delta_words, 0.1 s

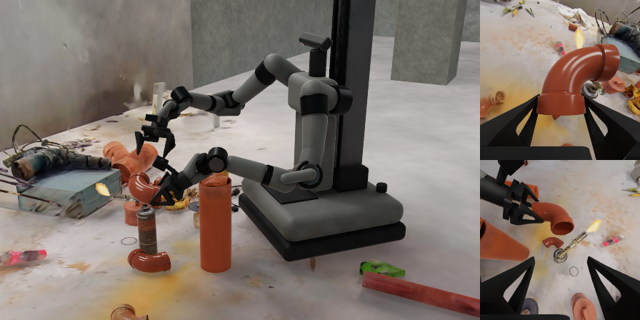R -306 601 1710, -17 67 -72, -98 -9 15, 89. L -269 684 1531, -82 55 13, 5 -15 99, 69. Camera 974, 0 34 94, 100 0 0

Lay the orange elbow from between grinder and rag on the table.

R right 0 open 1 L right 36 down 87 near 93 tipnear 1 ccw 18 tipright 2 close 41
